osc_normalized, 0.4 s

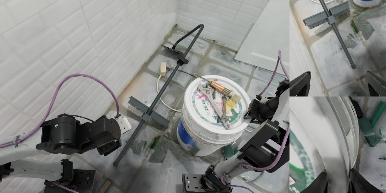R 244 -476 391, 10 15 -98, -49 -85 -18, 25. L 122 93 471, 47 -29 -83, -80 -55 -25, 66. Camera -108 -19 1077, 55 1 -84, 4 -100 2

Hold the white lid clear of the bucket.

[-0.114, 0.301, -0.018, -0.020, 0.006, 0.134, 1.00, 0.000, 0.000, 0.000, 0.000, 0.000, 0.000, -0.45]
